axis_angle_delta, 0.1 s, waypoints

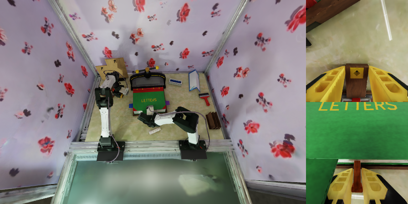R 251 14 32, 69 5 -73, 9 -100 1, 17. L 467 279 16, -8 -17 -98, -92 38 1, 46. Camera -167 -2 963, 50 -1 -86, -2 -100 0

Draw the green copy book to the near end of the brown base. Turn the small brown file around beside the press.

right position: 0.1 -0.3 0.9; rotation: 0.45 -0.80 -0.40 0.9; gripper: 0.0
left position: -0.1 -0.1 0.2; rotation: -0.29 0.60 0.75 1.7; gripper: 0.1
